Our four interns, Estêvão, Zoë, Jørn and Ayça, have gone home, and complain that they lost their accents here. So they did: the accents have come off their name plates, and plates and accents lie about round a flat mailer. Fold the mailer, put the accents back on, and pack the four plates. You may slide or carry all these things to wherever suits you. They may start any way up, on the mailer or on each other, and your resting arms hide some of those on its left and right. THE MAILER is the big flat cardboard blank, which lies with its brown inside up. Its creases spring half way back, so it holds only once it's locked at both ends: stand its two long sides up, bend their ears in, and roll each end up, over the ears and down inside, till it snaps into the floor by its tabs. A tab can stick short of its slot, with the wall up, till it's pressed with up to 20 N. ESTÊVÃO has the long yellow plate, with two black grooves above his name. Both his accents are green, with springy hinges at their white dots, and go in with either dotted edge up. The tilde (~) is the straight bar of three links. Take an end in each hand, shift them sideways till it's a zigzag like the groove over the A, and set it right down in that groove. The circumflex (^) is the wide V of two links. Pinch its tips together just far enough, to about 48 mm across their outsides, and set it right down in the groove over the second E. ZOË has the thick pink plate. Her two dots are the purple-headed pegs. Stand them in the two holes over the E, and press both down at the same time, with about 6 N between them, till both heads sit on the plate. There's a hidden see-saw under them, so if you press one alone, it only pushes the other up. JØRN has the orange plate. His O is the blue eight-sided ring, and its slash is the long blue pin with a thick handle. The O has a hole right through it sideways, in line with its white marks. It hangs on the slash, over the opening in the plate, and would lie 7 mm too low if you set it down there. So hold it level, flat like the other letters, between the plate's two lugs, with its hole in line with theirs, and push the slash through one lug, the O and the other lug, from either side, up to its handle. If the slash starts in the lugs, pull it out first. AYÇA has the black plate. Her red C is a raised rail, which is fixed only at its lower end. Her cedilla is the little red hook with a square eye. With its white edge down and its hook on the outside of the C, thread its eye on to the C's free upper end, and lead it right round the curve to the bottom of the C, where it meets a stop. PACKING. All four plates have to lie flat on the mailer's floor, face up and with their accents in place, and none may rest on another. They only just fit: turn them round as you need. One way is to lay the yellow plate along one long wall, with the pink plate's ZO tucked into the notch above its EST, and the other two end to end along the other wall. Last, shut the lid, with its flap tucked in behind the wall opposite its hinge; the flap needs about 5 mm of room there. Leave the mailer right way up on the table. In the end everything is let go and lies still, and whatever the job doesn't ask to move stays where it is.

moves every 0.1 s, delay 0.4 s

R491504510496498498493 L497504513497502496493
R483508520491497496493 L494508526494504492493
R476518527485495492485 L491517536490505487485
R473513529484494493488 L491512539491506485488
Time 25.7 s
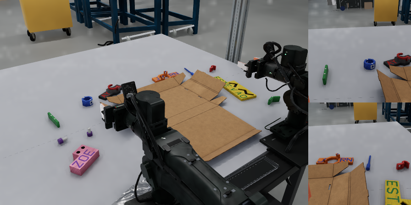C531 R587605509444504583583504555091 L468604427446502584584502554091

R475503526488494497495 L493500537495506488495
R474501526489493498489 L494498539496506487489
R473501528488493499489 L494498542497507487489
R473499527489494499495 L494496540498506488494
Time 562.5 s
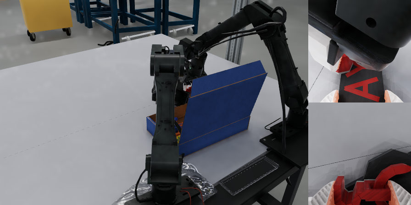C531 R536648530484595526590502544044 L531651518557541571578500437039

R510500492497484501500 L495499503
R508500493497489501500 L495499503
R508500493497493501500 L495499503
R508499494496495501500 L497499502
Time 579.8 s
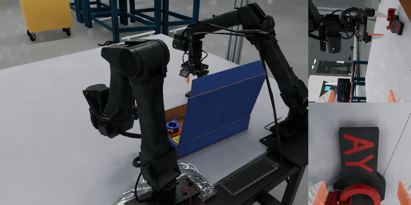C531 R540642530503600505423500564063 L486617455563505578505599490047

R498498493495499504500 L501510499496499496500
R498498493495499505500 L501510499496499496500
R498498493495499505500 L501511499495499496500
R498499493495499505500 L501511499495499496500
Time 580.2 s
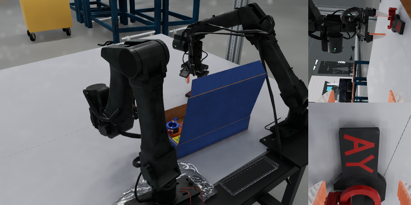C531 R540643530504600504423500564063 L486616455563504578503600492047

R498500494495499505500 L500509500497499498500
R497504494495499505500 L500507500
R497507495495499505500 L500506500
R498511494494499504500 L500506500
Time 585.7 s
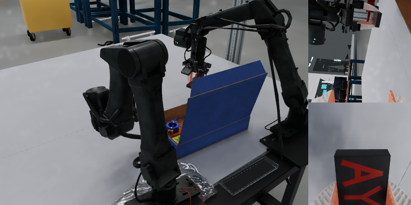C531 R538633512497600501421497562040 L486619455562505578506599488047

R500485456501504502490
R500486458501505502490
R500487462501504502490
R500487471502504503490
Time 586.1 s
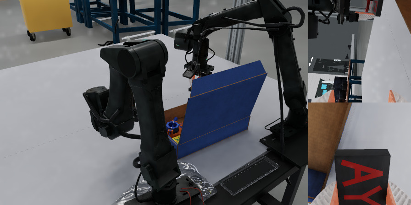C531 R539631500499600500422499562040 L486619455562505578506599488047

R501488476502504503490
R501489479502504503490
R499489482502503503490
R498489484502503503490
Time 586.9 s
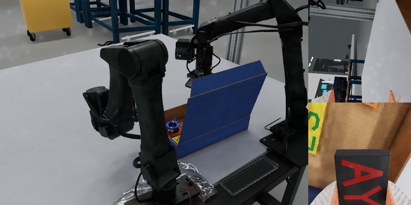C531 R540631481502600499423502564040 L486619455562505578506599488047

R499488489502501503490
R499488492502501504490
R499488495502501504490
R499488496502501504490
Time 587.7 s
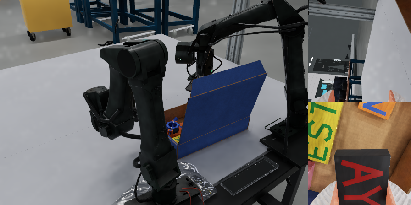C531 R541632476504600499424503565040 L486619455562505578506599488047

R497487496502501504490
R497487496502500504490
R497488497502500504490
R497487497502500504490
R497487497502500504490
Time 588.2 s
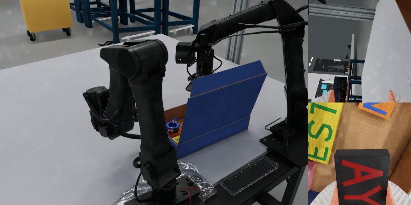C531 R541632476504600499424504565040 L486619455562505578506599488047

R497487497502500504490
R496482495503500506490
R495477494504500508490
R496480495503501507490
R497487497502501504490
R499496500501501501490
R500499501
R500502502501501499490
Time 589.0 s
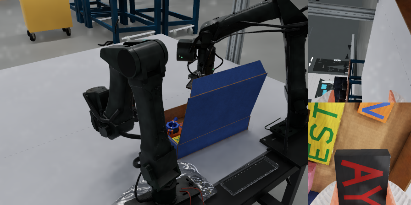C531 R540629474499600500424500565040 L486619455562505578506599488047

R501504503500501498490
R501504503
R500504502
R500502502
R500502502
R500501502
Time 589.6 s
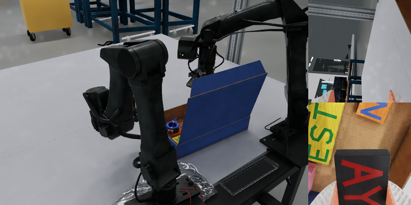C531 R540628474499600500424499565040 L486619455562505578506599488047

R500501502
R500501502
R500501502
R500501502
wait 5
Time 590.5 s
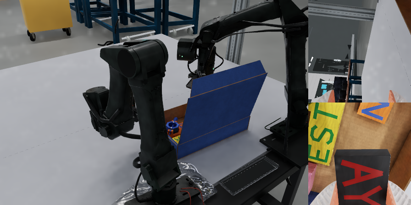C531 R540629474500600500424500565040 L486619455562505578506599488047

R499500501
R498502500
R499506501
R500510501
R501513501
R504515501
R506514501
R505513501
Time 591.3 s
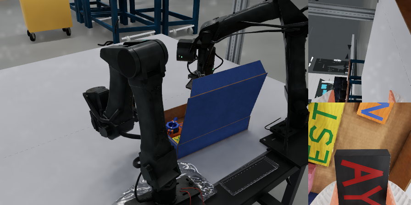C531 R539630475499600500424499565040 L486619455562505578506599488047

R505513500
R505512500
R506511500
R505510500
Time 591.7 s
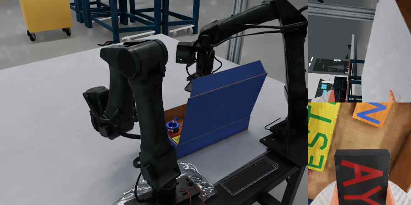C531 R539632475498600500424499565040 L486619455562505578506599488047

R505509500
R506509500
R506507500
R505507500
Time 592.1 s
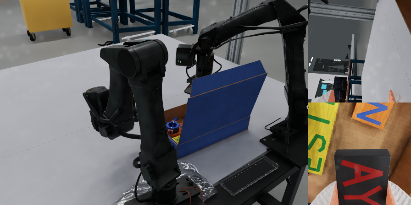C531 R539634475498600500424499565040 L486619455562505578506599488047

R505506501
R505506501
R505505500
R505505500
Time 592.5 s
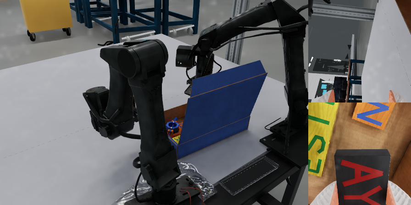C531 R539635475499600500424499565040 L486619455562505578506599488047

R505506500
R505506500
R505505500
R505505500
R505505500
R505505500
R505506500
R504504500
R502502500
R502502500
R501502501
R501502501
R501501501
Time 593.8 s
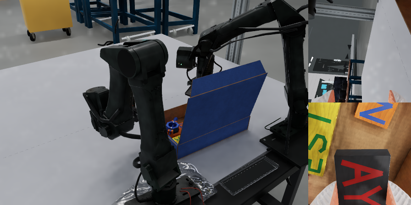C531 R540636475500600500425500566040 L486619455562505578506599488047

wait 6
R501506500
R501510500
R501513499
R501514499
R501514499
R502513499
R501513499
R501513499
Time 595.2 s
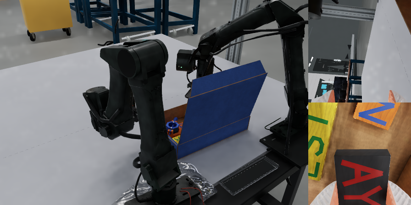C531 R540640475499600500425499566040 L486619455562505578506599488047

R501513499
R502513499
R501509499
R501508499
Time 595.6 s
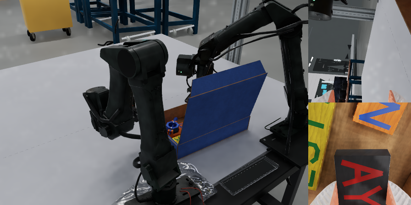C531 R540644475499600500425499566040 L486619455562505578506599488047

R500508500
R500509500
R501509499
R501509499
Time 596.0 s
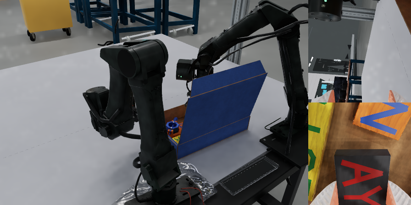C531 R540648475500600500425500566040 L486619455562505578506599488047

R501509499
R501506500
R501503499
hold
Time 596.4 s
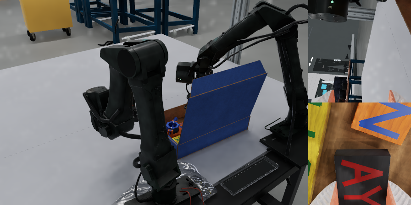C531 R540651475499600500425500566040 L486619455562505578506599488047

hold
hold
R500501500500501500517
R500501500500501500517
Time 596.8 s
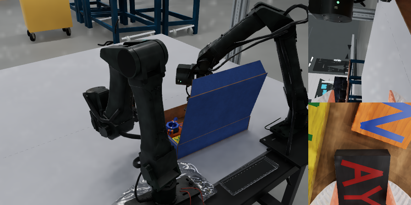C531 R540653475500600500425500566040 L486619455562505578506599488047

R500501500500501500512
hold
hold
hold
hold
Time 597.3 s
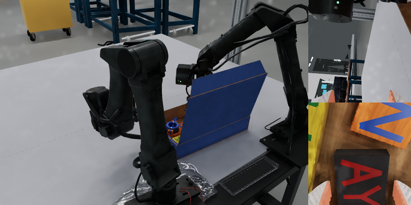C531 R540653475500600500425500566055 L486619455562505578506599488047

hold
R493488501501500503500
R485476502502500506500
R486468502502500506500
R485462502502500507500
R488457501501500507500
R489455501501500507500
R490446500501500507500
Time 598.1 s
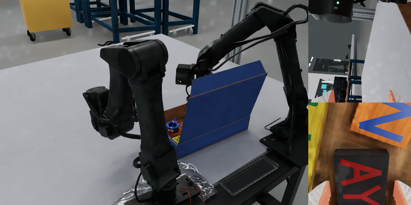C531 R540651475500600500425500566056 L486619455562505578506599488047

R490438500501500507500
R492450500501500506500
R494468499501500504500
R500483498500500501500
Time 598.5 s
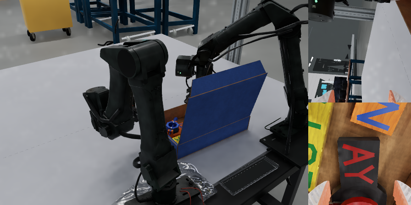C531 R540641475501600500425500566056 L486619455562505578506599488047

R500487498500500500500
R496487498
R494488499501500503500
R493489499501500504500
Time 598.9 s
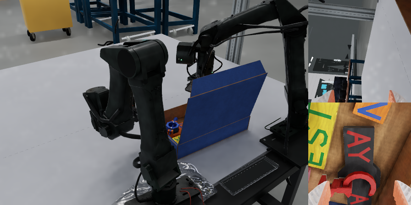C531 R541632475501600500425501566056 L486619455562505578506599488047

R494489499501500503500
R495489499500500503500
R494489499500499503500
R494489499501499503500
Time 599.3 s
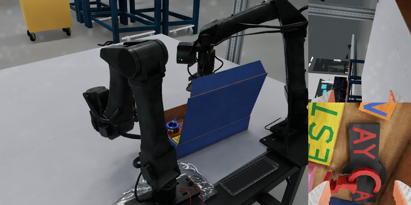C531 R541632475502600500425502566056 L486619455562505578506599488047

R494489499501499503500
R494489499500499503500
R494489499500499503500
R494489499500499503500
R493489499501499504500
R493489499501499504500
R495491499500499503500
R496491499
R495491499500499503500
R495491499501499503500
R495491499501499503500
R496493499
R497493499
R497493499
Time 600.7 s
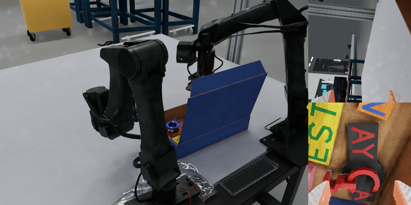C531 R541631475502600500425501566056 L486619455562505578506599488047

R497493498
R497493498
R497493499
R497493499
R497493499
R497493498
R497493499
R498494499
R498494499
R498494499
R498494499
R498494499
R498494499
R499494500
R499496500
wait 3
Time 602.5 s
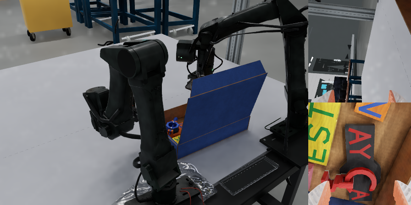C531 R540630475500600501425499566056 L486619455562505578506599488047

R501491497501501501500 L501500501
R503482494502503501500 L502500502
R503469491503504503492 L502500502
R502461489504506505492
R502458489505507506500
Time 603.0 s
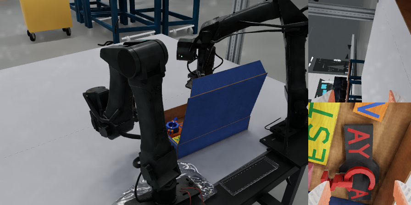C531 R540629475500600501425499566056 L486619455562505578506599488047

R501473493504506504500
R502475493504507504494 L501501501
R504472492504507503494
R504463489504508505500
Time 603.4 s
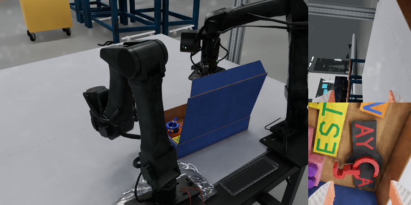C531 R542618472497600503427496568049 L486618455562505579506599489047

R501471493503506506500
R502472493503507507493
R504471491503508507493
R504464488503509510500
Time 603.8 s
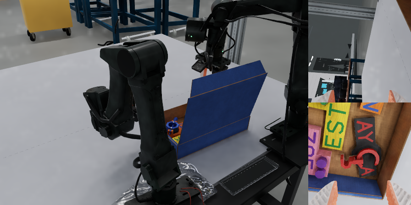C531 R544608470494600507430491571043 L486619455561505579506599488047

R502473492502508509500
R503473492502509509493
R505472489502510509493
R505466486502510511500
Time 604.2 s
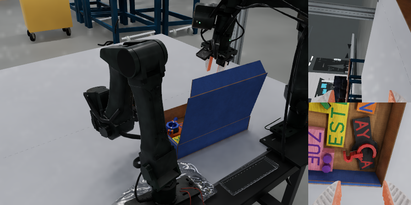C531 R546595466486598510436483575037 L486619456562505579507599488047

R507464484501513515491
R509465482500515516492
R507477486500513512500
R508483484498516512489
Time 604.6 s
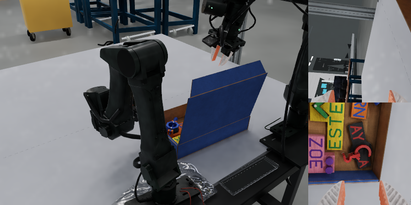C531 R548584462476596513443475579030 L486619456562505579507599488047

R510487480496518512492
R514492473493521512489
R516499472491524512492
R515509474488524511493
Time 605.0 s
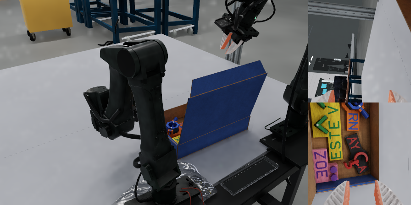C531 R551575456463591515455468583020 L486619456562505579507599488047

R512515477487524512500
R509517479486522514500
R509517480486521514500
R509524481485520513500
